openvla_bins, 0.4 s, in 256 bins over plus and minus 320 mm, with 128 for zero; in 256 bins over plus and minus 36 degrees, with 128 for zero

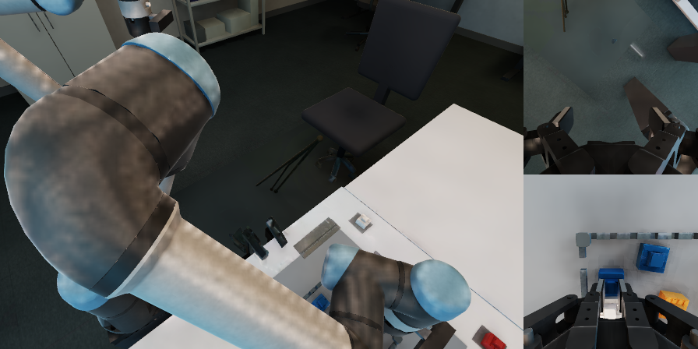R 254 343 584, 0 64 77, -79 47 -39, 15. L -337 -332 806, -2 65 76, -17 75 -64, 85. Camera 712, 0 -64 -77

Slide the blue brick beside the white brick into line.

128 129 129 128 128 128 21 128 128 128 128 128 128 255
